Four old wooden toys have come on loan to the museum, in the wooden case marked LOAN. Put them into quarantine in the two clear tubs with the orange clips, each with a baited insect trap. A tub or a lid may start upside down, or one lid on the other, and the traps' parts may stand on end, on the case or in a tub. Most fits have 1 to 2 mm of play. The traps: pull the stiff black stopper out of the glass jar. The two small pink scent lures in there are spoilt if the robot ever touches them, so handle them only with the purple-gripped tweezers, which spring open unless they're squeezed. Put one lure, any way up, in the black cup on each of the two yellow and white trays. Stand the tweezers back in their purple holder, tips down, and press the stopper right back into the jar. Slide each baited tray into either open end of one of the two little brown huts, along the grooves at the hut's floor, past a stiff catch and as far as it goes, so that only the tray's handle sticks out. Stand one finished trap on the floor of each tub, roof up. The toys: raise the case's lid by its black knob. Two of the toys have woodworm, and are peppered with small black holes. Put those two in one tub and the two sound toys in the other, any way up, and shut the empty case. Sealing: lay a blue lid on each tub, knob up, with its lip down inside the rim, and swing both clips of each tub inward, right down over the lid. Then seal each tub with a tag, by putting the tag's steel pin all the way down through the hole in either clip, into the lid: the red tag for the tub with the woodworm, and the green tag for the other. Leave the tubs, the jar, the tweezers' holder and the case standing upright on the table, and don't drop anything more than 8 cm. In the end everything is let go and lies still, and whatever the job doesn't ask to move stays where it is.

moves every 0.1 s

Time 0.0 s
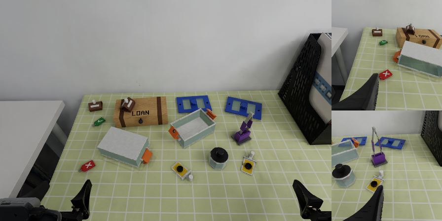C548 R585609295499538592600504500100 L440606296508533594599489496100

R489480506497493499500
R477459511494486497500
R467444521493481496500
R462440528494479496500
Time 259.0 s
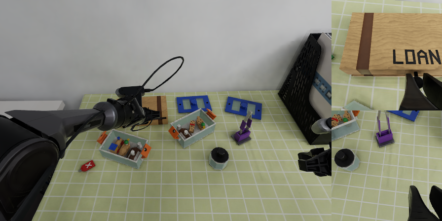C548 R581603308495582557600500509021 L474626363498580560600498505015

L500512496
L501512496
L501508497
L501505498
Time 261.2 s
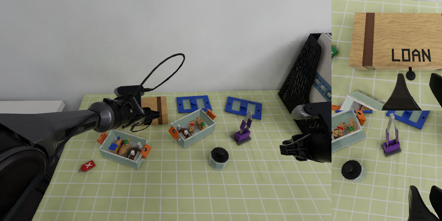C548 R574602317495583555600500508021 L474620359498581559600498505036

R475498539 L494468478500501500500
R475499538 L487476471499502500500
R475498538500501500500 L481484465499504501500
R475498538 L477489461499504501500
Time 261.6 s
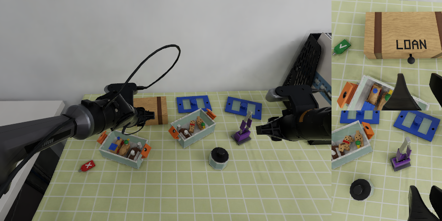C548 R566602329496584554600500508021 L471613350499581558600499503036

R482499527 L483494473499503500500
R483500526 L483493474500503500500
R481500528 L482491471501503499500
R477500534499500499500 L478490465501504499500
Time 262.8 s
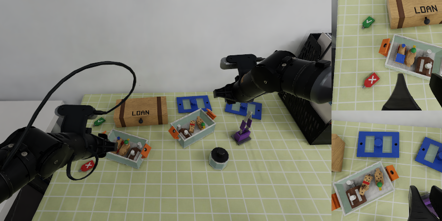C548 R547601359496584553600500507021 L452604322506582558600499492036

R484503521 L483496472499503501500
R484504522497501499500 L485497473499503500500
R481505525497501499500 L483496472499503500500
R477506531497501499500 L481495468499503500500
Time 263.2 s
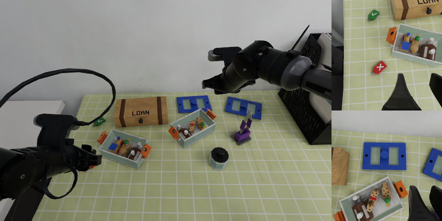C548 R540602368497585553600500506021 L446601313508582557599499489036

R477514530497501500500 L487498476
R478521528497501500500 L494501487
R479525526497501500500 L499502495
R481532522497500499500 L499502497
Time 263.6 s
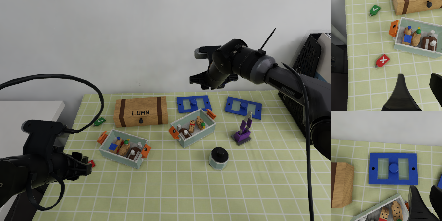C548 R533608379497586552600500506021 L444601309509582556599499486036

R483536518 L499502498
R486536515 L499502498
R490526510 L500502498
R492520510500501501523
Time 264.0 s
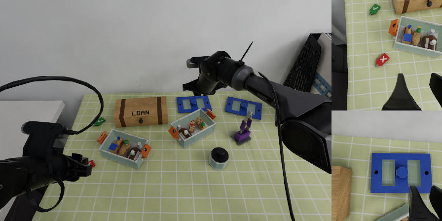C548 R530620383498587548600499506026 L444601308509582556599499486036

R492515511501501501523
R492514511501500501512
R493514509
R494512507
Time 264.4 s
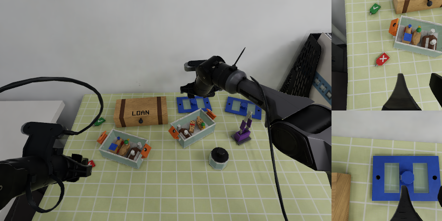C548 R528625386498588548600499505043 L444601308509582556599498487036

R494509506
R494507506
R495506506
R495506505
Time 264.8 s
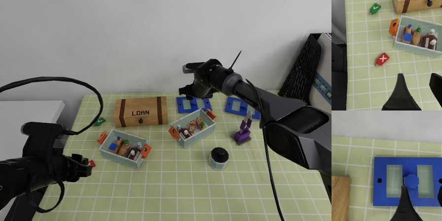C548 R527628387498588548600499506043 L444601308509582556599498487036

R495506505
R496504504
R497502503
R498500502
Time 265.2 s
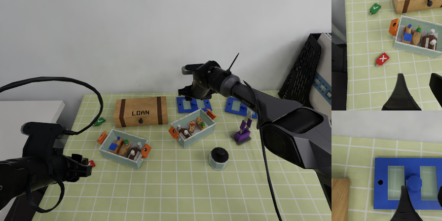C548 R526629388498588548600499506043 L444601308509582556599498487036

R498499502
R498499502
R498499502
R498499501
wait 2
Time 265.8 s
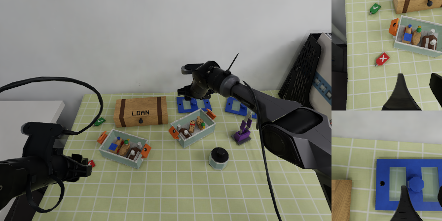C548 R526629388497587549600500506043 L444601308509582556599498487036

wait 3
R502507503
R502513506
R502516507
R502515506
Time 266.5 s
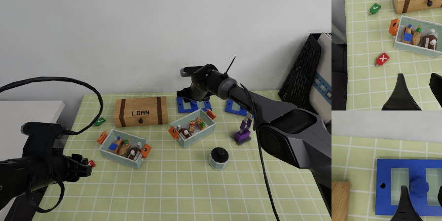C548 R525633389497587549600500506043 L444601308509582556599498487036

R502509505
R503506506
R504505506
R505506506
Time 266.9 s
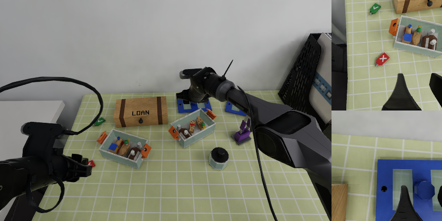C548 R524636390497587549600500507043 L444601308509582556599498487036

R506508506
R506507506
R505504505
R505501504
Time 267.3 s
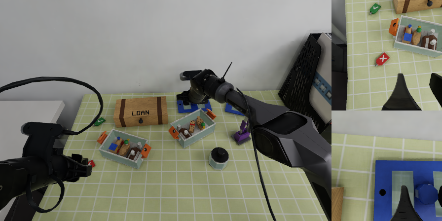C548 R525638391497587549600500506043 L444601308509582556599498487036

R504499503
R505499503
R505499502
R504500502
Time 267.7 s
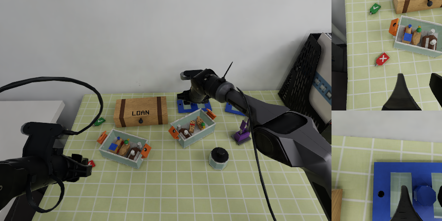C548 R525638391497587549600500506043 L444601308509582556599498487036

R503500501
hold
hold
hold
hold
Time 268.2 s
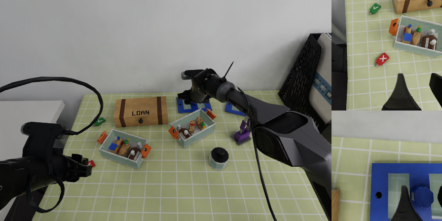C548 R526638392497587549600500506043 L444601308509582556599498487036

R499500499500501500468
R500500499500501500468
R500500499499501500481
R499500499499500500489
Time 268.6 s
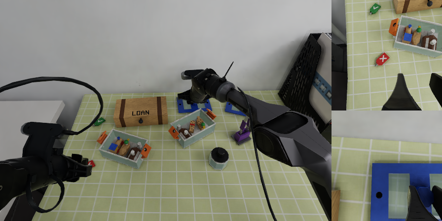C548 R526638392497587549600500506024 L444601308509582556599498487036

R500500499500500500488
R500500499499501500488
hold
hold
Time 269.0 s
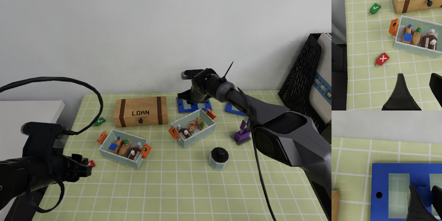C548 R526638392498587549600500505024 L444601308509582556599498487036

R500489499
R499478498
R499464498
R498453498501498501490
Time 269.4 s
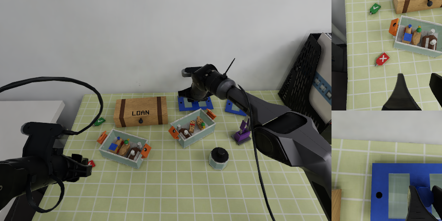C548 R527633391499588547600498504024 L444601308509582556599498487036

R495442490502495501490
R492436482502491501490
R491448471502487501490
R489464462501484501490
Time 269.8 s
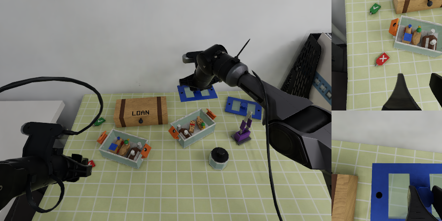C548 R527616385495588548599498513024 L444601308509582556599498487036

R490482470500487501490
R488490471502486502490
R488494467502484502490
R488494470503486502490
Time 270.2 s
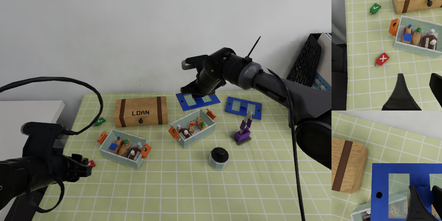C548 R525614374489589545596498527024 L444601308509582556599498487036

R486494469504485502490
R487495468504485503490
R488496469503485503490
R489501477503488503490
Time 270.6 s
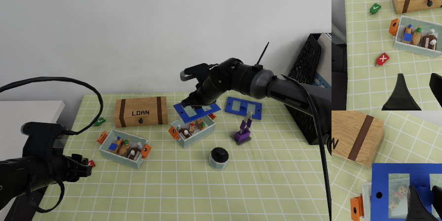C548 R523615364482588543591499541024 L444601308509582556599498487036

R490505485503491503490
R492507490503494502490
R493506492503495502490
R493503494502496503490
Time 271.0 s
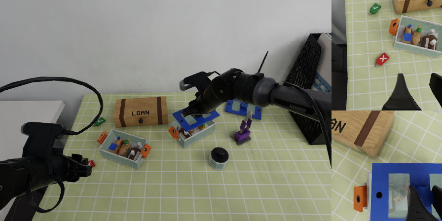C548 R522619360479588542588498547024 L444601308509582556599498487036

R493501495503497503490
R493500496503497503490
R494500496503497502490
R494500496502497502490
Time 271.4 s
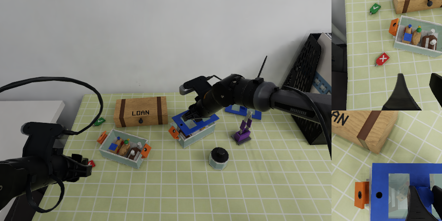C548 R522621358478588542587498549024 L444601308509582556599498487036

R494499497502498502490
R494497499502498503490
R494495500502499503490
R494494501502499503490
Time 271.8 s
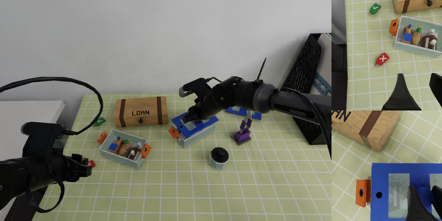C548 R521622357477588542586499551024 L444601308509582556599498487036

R495494501502499502490
R496494501503499502490
R496494501
R497496500
